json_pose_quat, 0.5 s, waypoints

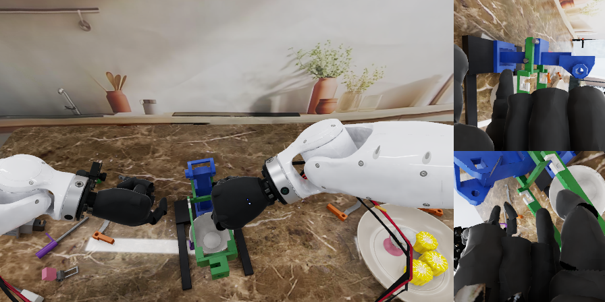R 449 -12 151, 21 8 -98, 18 -98 -4, 15, tips 10 -136 195, 18 -153 184, -25 -133 94, -8 -135 88, 8 -125 80. L 492 161 121, 59 -13 -80, -16 -99 4, 41, tips -18 123 202, -4 171 195, -23 131 94, -13 128 84, 4 124 76. Camera 160 -10 625, 69 0 -73, 0 -100 0
{"right": {"position": [0.449, -0.012, 0.151], "rotation": [0.029, -0.990, -0.089, -0.108], "gripper": 0.015, "thumb": [0.010, -0.136, 0.195], "index": [0.018, -0.153, 0.184], "middle": [-0.025, -0.133, 0.094], "ring": [-0.008, -0.135, 0.088], "little": [0.008, -0.125, 0.080]}, "left": {"position": [0.492, 0.161, 0.121], "rotation": [0.046, 0.945, -0.068, 0.316], "gripper": 0.041, "thumb": [-0.018, 0.123, 0.202], "index": [-0.004, 0.171, 0.195], "middle": [-0.023, 0.131, 0.094], "ring": [-0.013, 0.128, 0.084], "little": [0.004, 0.124, 0.076]}}

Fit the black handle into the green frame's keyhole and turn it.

{"right": {"rotation": [0.028, -0.990, -0.089, -0.108], "gripper": 0.017, "thumb": [0.011, -0.137, 0.195]}, "left": {"position": [0.553, 0.212, 0.086], "rotation": [-0.012, 0.941, 0.227, 0.252], "gripper": 0.038, "thumb": [-0.017, 0.123, 0.202]}}
